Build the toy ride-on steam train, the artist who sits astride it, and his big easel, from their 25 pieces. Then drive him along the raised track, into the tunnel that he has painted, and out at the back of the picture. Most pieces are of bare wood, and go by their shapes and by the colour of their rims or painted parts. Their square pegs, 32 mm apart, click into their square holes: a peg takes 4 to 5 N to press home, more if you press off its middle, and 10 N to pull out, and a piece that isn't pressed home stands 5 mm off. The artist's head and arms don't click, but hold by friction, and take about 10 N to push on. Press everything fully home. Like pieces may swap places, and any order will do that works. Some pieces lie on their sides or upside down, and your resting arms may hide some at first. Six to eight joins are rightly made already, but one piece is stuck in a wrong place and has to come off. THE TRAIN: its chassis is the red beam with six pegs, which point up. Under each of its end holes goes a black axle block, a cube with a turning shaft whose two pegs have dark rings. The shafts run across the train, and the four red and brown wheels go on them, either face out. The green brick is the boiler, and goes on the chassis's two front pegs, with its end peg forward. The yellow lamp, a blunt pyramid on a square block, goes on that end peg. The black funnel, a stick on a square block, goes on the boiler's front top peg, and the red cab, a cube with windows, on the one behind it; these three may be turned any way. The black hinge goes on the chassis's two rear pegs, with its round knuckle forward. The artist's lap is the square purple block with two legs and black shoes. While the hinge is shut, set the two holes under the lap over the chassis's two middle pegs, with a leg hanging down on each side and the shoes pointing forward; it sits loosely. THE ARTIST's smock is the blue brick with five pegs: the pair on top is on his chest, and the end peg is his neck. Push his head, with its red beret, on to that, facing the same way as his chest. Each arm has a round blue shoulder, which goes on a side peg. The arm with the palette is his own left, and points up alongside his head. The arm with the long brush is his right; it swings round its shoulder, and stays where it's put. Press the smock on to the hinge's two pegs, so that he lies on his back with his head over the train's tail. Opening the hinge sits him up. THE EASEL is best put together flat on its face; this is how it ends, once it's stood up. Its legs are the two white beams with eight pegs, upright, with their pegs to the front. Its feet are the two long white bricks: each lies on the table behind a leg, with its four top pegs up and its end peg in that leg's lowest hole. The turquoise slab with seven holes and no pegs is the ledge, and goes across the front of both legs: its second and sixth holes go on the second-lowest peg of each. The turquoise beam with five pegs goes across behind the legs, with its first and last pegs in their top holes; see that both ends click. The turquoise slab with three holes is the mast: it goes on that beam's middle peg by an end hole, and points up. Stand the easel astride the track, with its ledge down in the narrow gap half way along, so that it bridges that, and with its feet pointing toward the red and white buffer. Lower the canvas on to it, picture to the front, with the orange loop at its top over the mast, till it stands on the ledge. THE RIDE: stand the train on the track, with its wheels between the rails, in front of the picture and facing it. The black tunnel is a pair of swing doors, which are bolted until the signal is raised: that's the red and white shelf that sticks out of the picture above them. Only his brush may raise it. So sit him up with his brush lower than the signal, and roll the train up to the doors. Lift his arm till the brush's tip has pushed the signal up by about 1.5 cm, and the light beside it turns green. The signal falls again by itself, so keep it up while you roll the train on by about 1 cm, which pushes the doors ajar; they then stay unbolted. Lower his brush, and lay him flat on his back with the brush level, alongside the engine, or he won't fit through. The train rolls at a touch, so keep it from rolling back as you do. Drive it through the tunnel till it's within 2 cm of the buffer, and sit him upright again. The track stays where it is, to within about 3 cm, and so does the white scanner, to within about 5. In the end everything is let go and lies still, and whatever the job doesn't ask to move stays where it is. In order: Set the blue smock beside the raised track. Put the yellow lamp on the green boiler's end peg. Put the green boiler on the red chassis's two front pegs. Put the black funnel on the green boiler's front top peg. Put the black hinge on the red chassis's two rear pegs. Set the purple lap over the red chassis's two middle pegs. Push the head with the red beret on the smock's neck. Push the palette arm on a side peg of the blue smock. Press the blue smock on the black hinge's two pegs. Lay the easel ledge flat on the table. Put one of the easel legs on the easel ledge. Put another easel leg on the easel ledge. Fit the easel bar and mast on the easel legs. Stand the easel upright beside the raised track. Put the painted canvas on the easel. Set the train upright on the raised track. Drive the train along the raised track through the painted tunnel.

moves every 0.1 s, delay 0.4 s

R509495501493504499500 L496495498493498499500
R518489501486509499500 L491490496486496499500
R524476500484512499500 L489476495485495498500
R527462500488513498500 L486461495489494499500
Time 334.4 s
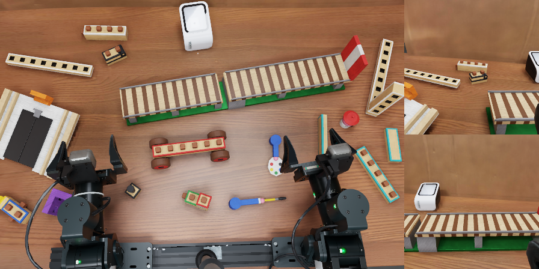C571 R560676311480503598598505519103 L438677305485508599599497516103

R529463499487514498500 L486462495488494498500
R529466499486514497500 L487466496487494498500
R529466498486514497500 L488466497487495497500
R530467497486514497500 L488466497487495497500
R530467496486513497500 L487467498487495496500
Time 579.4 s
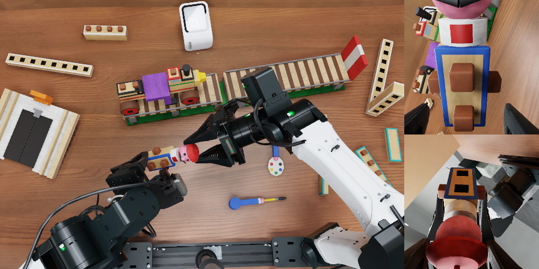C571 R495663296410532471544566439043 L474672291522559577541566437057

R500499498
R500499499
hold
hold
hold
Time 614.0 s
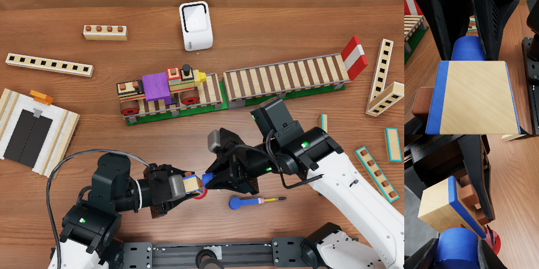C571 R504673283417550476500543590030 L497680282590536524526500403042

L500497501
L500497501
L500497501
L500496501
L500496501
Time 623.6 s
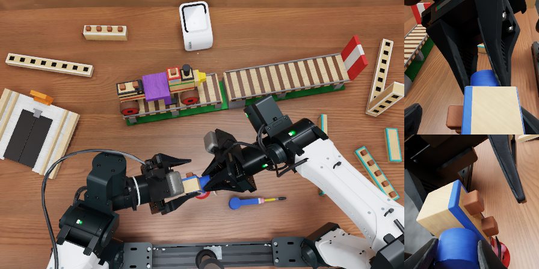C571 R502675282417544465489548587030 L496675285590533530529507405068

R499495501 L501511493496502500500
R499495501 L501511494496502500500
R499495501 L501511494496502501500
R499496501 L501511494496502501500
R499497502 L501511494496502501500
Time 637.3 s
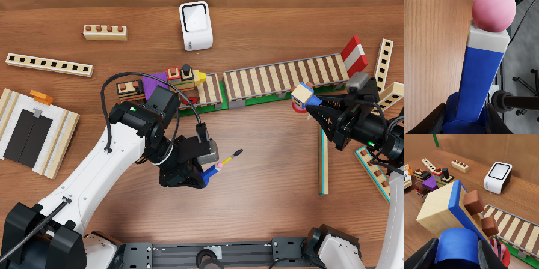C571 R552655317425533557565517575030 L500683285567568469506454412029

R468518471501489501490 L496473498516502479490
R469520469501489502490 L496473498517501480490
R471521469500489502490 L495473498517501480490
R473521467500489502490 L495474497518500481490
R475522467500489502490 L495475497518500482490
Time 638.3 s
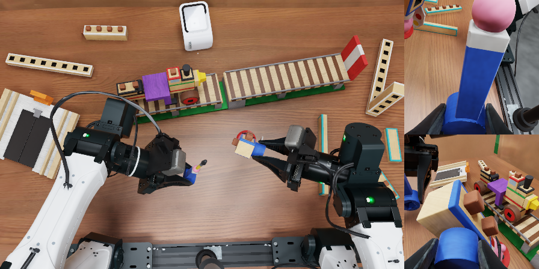C571 R526662294408524531533503594030 L494672285588547489495485401029

R493516485498496501490 L512488492500500494490
R493515487498496501490 L510490492498500495490
R494514489498497501490 L508491492498500495490
R495514491497498500490 L506492493499500496490
R495514491497498500490 L506491493499501496490
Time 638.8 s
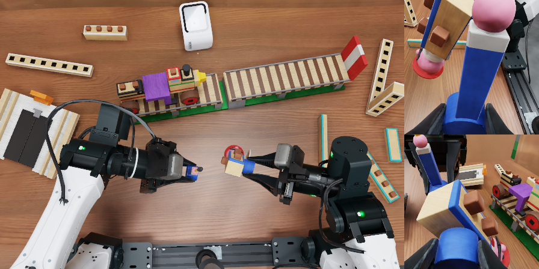C571 R522665287405521524525501597030 L497671286591541494494498400029

R496514492498498500490 L507491493500501496490
R497514493 L505492494501501497490
R498512495 L502492494
R499511497497500499490 L501493495
R499511499497501499490 L500493496
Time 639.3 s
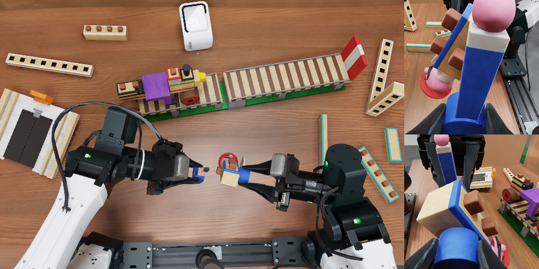C571 R520666283404519519520500598030 L500670286592539494494497400029

R499511499 L500493496502500498490
R499511499497501499490 L500493496502500498490
R500511500 L500493496502500498490
R500511499 L500493496503501498490
R500511499 L500493496503501498490
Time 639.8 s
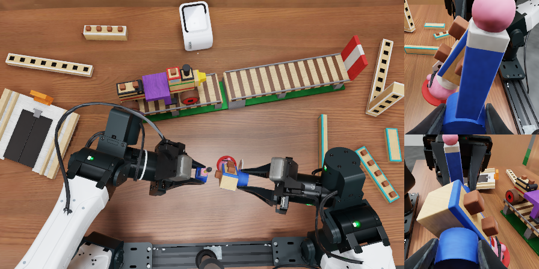C571 R520666282404519518519500598030 L501670285592539493495495400029

R500511499 L500493496503501498490
R500511499 L500493496503501498490
R500511499 L500493496503501498490
R500508500 L499493496503501498490
R500505500 L499493496503501498490
R500502500 L500494496503501498490
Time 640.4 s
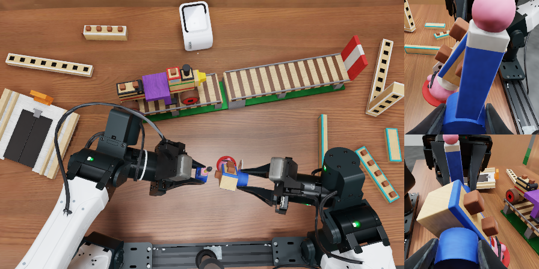C571 R520667282404519518519500598030 L501670285592539493495495400029

L500495497
L500495497
L500496497
L500496497
L500496497
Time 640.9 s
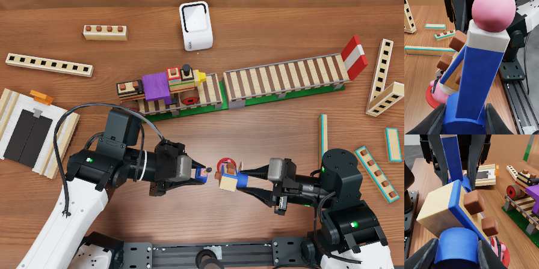C571 R520669282404520519519502598030 L501669285592538494495496400029

L500496497
L500495497
L500496497
L500497498
L500498498
L500497499
L503497498
L506497497
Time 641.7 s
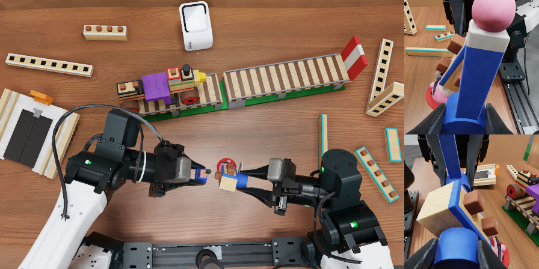C571 R520669282404520519520502598030 L501669284592538494495497400029

L508498497501501498490
L508499497
L505500498
L502500498
hold
hold
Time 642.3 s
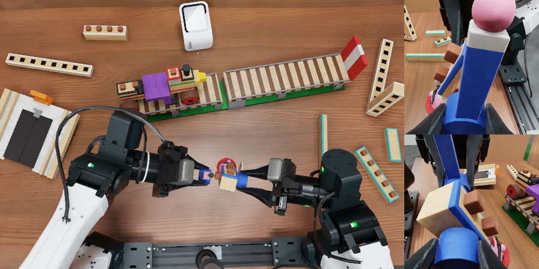C571 R520669282404520519520502598030 L503668284593536494493501400029

hold
hold
R499501500 L500500501
L501501501
L504501500
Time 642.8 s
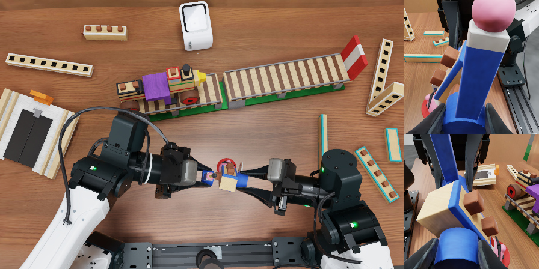C571 R520669282404520519520502598030 L504668283593536493493499400029

L505501499
L504501500
L504501500
L504501500
R499498497499498501490 L504501500
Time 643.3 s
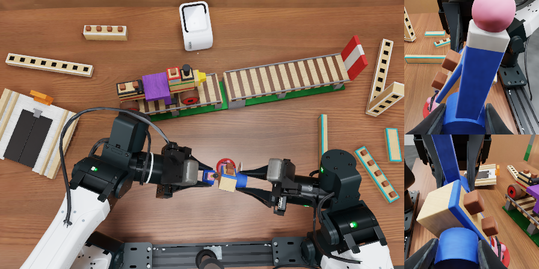C571 R520669282404520519520502598030 L505668284593536494494500400029

R499498496499497501490 L504500501
R499497495499496502490 L504501502498502500490
R498497494499496502490 L504500502
R498497494499496502490 L504499501
R498495494500496502490 L504497501
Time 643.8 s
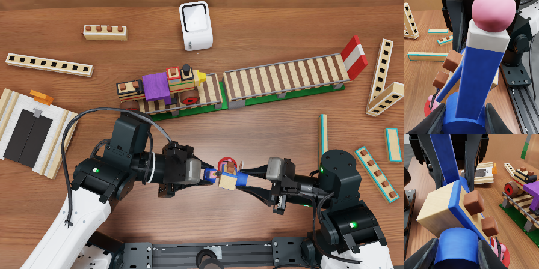C571 R520670283405521521522502598030 L505669285593537496496500400029

R498495494500496502490 L504497500
R498495494500496502490 L504497500
R498495494500496502490 L504497500
R498495494500495502490 L504497500
R498495494500495502490 L504497500
R497494491500494503490 L503498503501501500490
R497493489500493503490 L502499505501500500490
R496492486500491504490 L501500507502499501490
R495490483500489505490 L501501508502498502490
R495491484500490505490 L501501508
R495491483501489504490 L501501509502498502490
R495490480500488505490 L500502510502497502490
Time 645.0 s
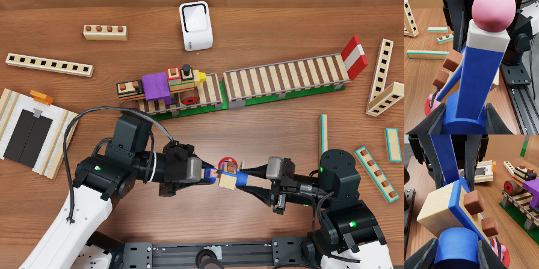C571 R520670283405522521522503598030 L505670285592538496496499400029

R495489480501488505490 L500502511502497503490
R495490480500488505490 L500502510502497503490
R495490481500488505490 L500501510502497502490
R495490481500488505490 L500501510502497502490
R495490481500488505490 L500501510502497502490
R495489481501488505490 L500501510502497502490
R495489481501488505490 L500501510502497502490
R495489481501488505490 L500501510502497502490
R495489481501488505490 L500501510502497502490
R495489483501489505490 L501501508503498502490
R496490485501490504490 L501501506504499501490
R496490488502492504490 L502501504502500501490
R497490491502493503490 L502501502500500501490
R498491493502495503490 L502500501499501500490
R499492497502497502490 L502500501
R499493497502498502490
R499493497502498501490
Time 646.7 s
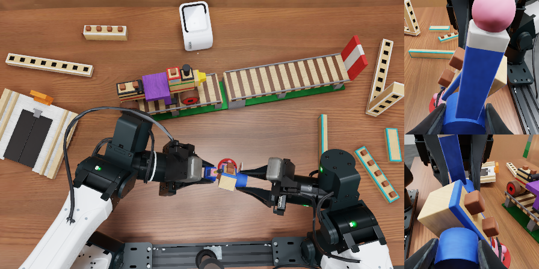C571 R520670282404521519520503598030 L506670285592539496496499400029

R499493497502497501490
R499494497502497501490
R499493497502497502490
R499493497502497502490
R499493496502497502490
R499493496502497502490
R498493496502497502490
R498493496502497502490
R499495498501498501490 L501497498497502499490
R500497500501499500490 L502495496496502498490
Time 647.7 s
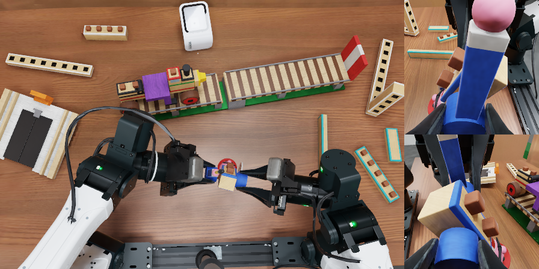C571 R520670282404521519520503598030 L506670286592539496497499400029

R500498501501500500490 L502492495498504497490
R501500503501502499490 L503489493500505495490
R501500503 L503488493501505495490
R502502505500503498490 L503486491500506494490
R503504507500504498490 L503484489500506493490
R503504508500504498490 L504484489500507493490
R503504507500504498490 L503484489500507493490
R502504506500504498490 L503485490500506494490
R502504506500504498490 L503485490500506494490
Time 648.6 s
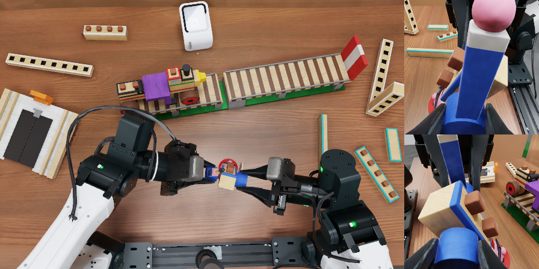C571 R520670283404521520521503598030 L506671286592539496497498400029

R502504506500504498490 L503485490500506494490
R502504506500503498490 L503485490500506494490
R502504506500503498490 L503485490500506494490
R502504506500503498490 L503485491501506494490
R502504506500503498490 L503485491500506494490
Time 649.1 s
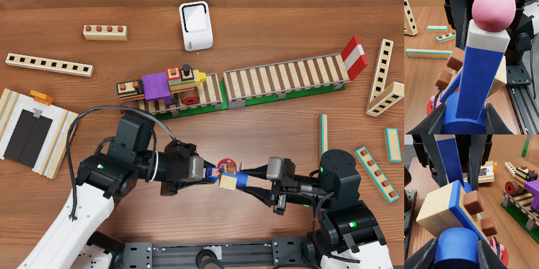C571 R520670283404521520522503598030 L506671286592538495496497400029

R501501504500501499490 L504487491500505495490
R500498501501500500490 L505489492500505495490
R498495498502497501490 L507489490499510494490
R496491494503495502490 L510489487499515492490
R495489493503494502490 L513486484496520490490
R494488491504492503490 L516484480494523488490
R494486490505491503490 L516482478498522486490
R493484489506490504490 L517480476503521484490
R492483488506489504490 L516479474501518485490
R492482489506490505490 L515478474497515486490
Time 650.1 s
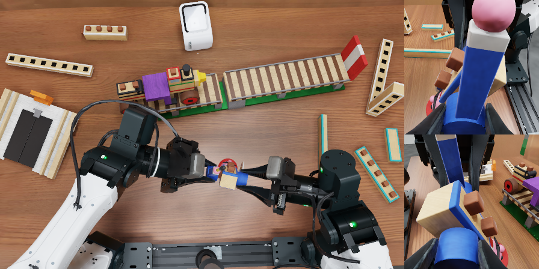C571 R520671283405523522524505597030 L507672287591540488490494401029

R493483490506491504490 L513479477496512488490
R493484490506491504490 L513479476496513488490
R494486491505492503490 L510482479496511490490
R495487491504493503490 L508484483496509491490
R495488492504493503490 L507485485497508492490
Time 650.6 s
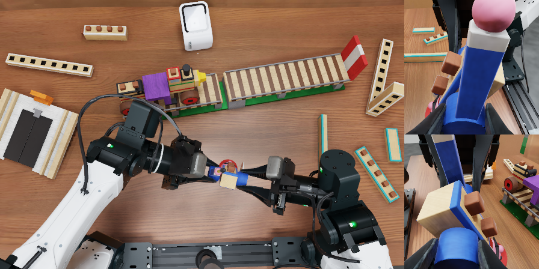C571 R520671283405523522523504597030 L507672287591538485484498401029

R496489493504494503490 L506487487497507493490
R496490494504494502490 L505487489498506493490
R497491494503495502490 L504489491498505494490
R498492495503495502490 L502490493498504495490
R498493495503496502490 L502491494499503495490
R498493496503496502490 L502491494499503495490
R498493496503496502490 L502491494499503496490
R498493496503496502490 L502491495499503496490
R498493496503496502490 L502491495499503496490
R498493496503496502490 L502491495499503496490
R498493496503496501490 L502491495499503496490
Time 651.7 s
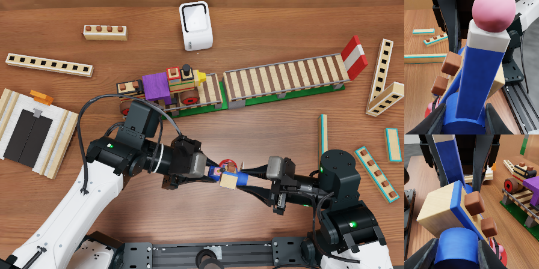C571 R520671283405522521523505597029 L507671286591537484484497401029

R498493496503496501490 L502491495499503496490
R498493497503496501490 L502492495499503496490
R496491495504495502490 L504487489500506493490
R495488492505493503490 L506483483500509490490
R494486491506491503490 L509480476498510489490
R493485490506491503490 L513478471496510489490
R494487491505492503490 L513481474498513488490
R494487492504492502490 L514482476500517487490
R494488492504493502490 L514483476499517488490
R494488492504493502490 L514482476498515489490
R494487492504493503490 L514481476498513490490
R494487493504493503490 L513481476498513490490
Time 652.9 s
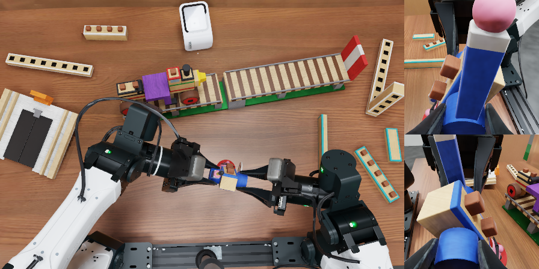C571 R520670282404520519520502598029 L508670285593534484483498401029

R495489494504494502490 L510484481499511492490
R496491495503495501490 L508487484500509494490
R497493496502496501490 L507489488500507495490
R497494497502496501490 L505490490501506496490
R498495497502497501490 L504491492501505497490
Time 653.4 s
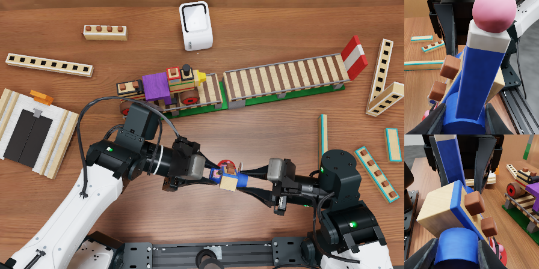C571 R520670282404520519520502598029 L508670285593533483482498402029

R498495497502497501490 L504491493501505497490
R498496499501498500490 L503493495502503498490
R499497500 L502494498503502498490
R500498501501500500490 L500496500503501499490
R500499501 L500496501
L500496500503501499490
L500496500
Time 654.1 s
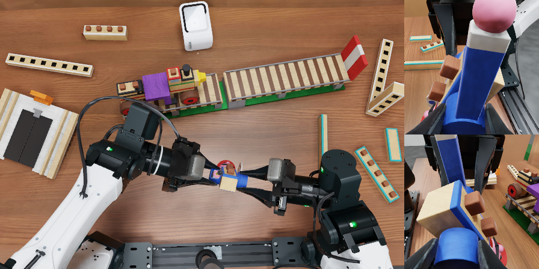C571 R520670282404520518519502598029 L508670285593533482482497402029

L500496500
L500496500
L500496500
L501496501
L501496500
L500496500
R500499500501500499528 L500496500
R500499500501500499528 L501496501
R500498501501500500523 L500496501
L499497502
L499497503
L499497503
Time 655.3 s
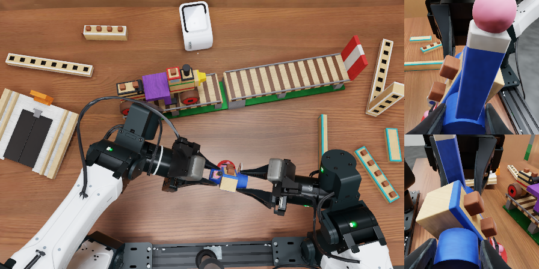C571 R520670282404520518519502598055 L508670284592533481481498402029

L499497503
L499497503
L499497503
L499497503
L499497503
L499497503
L499498503
L500499502
hold
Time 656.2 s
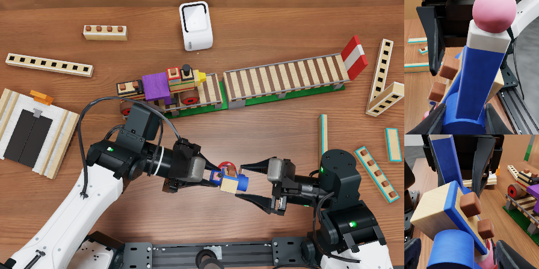C571 R520670282404520518519502598056 L508669284593533481480499402029

hold
L499500502
L499500502
hold
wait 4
R508498498 L499486506505496503490
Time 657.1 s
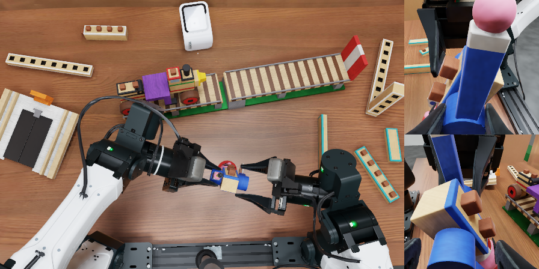C571 R520669282404520518519502598056 L508669284593533481480499402029

R517496496 L498472512511492506490
R515493496503499501500 L498473512511492506490
R515488495508496502500 L496484517512490508490
R518488493507495502500 L495498521512487511490
R513477508512494501500 L494503524513486511490
R504465524524492500500 L494503524513486511490
R500461529522492498500 L494502525513487510490
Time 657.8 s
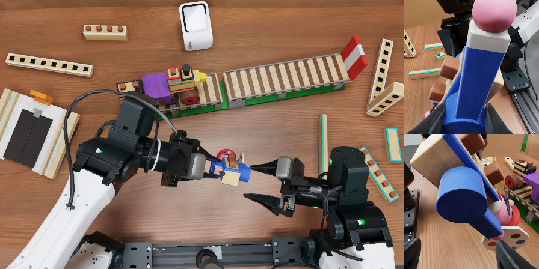C571 R525670281405524519523512597056 L508659287593537491486512402029

R499476517512495499500 L496503519509490507490
R498482520507495498500 L495502519509490507490
R497484525503495497500 L494502520510489507490
R496480533502495496500 L493500524512488507490
R497489522501496496500 L494500519509490506490
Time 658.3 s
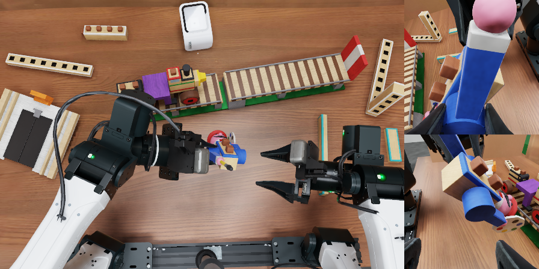C571 R529660289404525516518505598056 L506659295588547510497526404029

R496492522502496496500 L493501519509489506490
R495494528502495495500 L492500522511488506490
R494493537501495495500 L491499525513487506490
R495498525501496496500 L492503518508490506490
R494501524501496496500 L491506518507489506490
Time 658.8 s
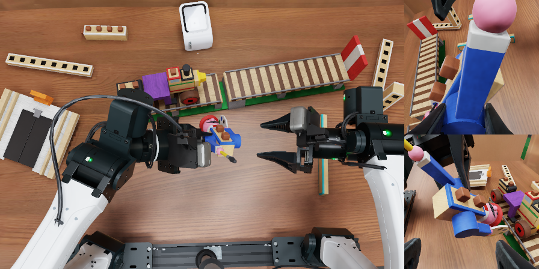C571 R528652300405528512513502599056 L504659301583551524505537407029

R492502528501495495500 L490505521509488507490
R491503538500494495500 L488504524511486507490
R494506526500496496500 L489507517507488506490
R493509525501495496500 L488509517507488506490
R490510528502495495500 L486510519507487507490
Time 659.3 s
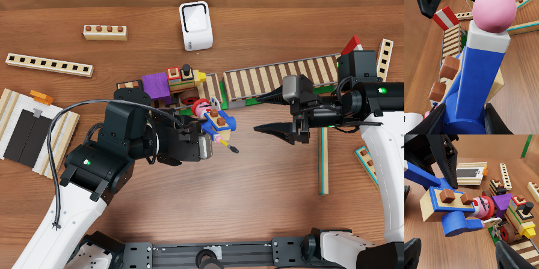C571 R526650314406533507507500600056 L502657308577550541513550414029

R488513537502494495500 L484511522508485507490
R491514524500495496500 L487514516505488507490
R491517523500495496500 L486515516505487507490
R489518525501494496500 L484513518506486507490
R486523532501493495500 L481512520508484507490
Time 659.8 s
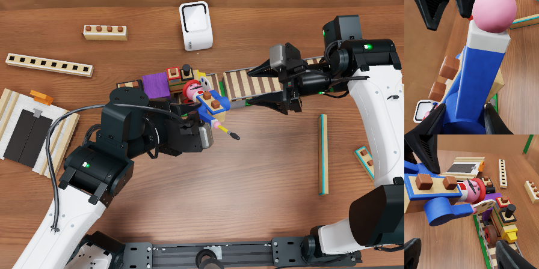C571 R522652328407538501501499600056 L498654315569546557521562424029

R490521521500495496500 L484513515505487506490
R489524520500495496500 L483513514505486506490
R488524521501494496500 L482511516506485506490
R485531526501493496500 L479511518507483506490
R489528517499495496500 L482513513504486505490
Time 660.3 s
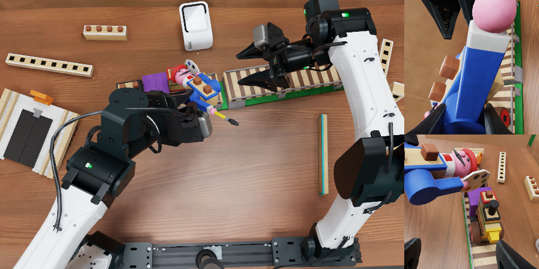C571 R518659340409542495494500600056 L494653321558542570528570434029

R489530515499495496500 L481513512504485505490
R488530515500494496500 L480512513505484505490
R484537519501493496500 L477510515507482505490
R488532512499494497500 L480513511504485505490
R482530504499496497500 L477513511504483505490
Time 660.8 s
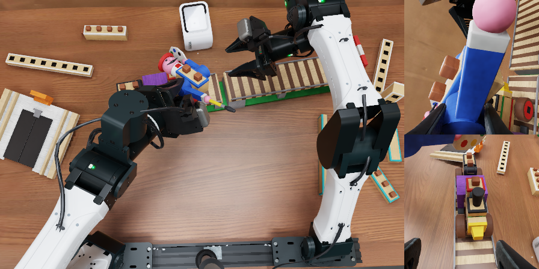C571 R515667349412546490488499599056 L490652326547537580533577445029

R474526499500497498500 L475512513506481505490
R472524495 L475512512505482504490
R481519490493499498500 L470516512505479505490
R493511492493501498500 L466517513506476504490
R499507496495502499500 L461520512506472504490
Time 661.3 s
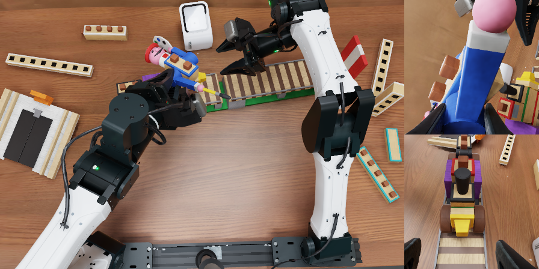C571 R508678355414549487482494598056 L485649331533527590539583461029

R501507496496501499500 L459524510505470504490
R501506495496501499500 L458529507504469503490
R501505495496501499500 L457531503503469503490
R501505495496501499500 L456539499502468502490
R501505495496501499500 L456543495501468501490
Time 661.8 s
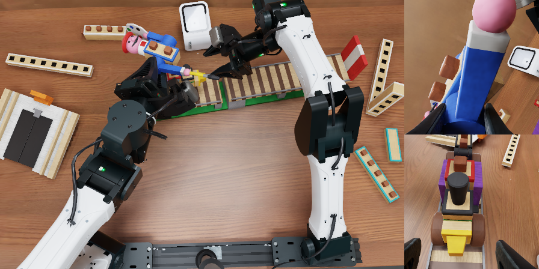C571 R503681354415550484480496598056 L476647336510512599546587484029

R501505495496501499500 L460553491498471500490
R501505495496501499500 L464557489497474500490
R500502497 L469555488496478500490
L476545489495483500490
R500497499 L483539490496488500490
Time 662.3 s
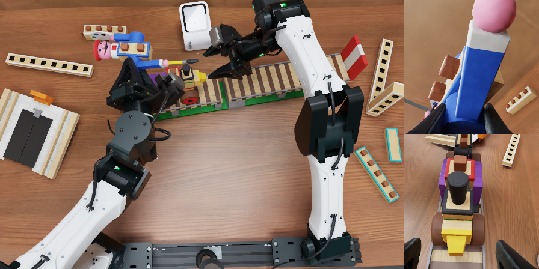C571 R504682354415550484480498598056 L463654338478501598550586510029

R500497500 L488534492497491499490
R499497500 L491537493496493500490
R499497499 L492535492496494501490
R499497500 L493531492496495501490
R500497499 L493529492495495501490
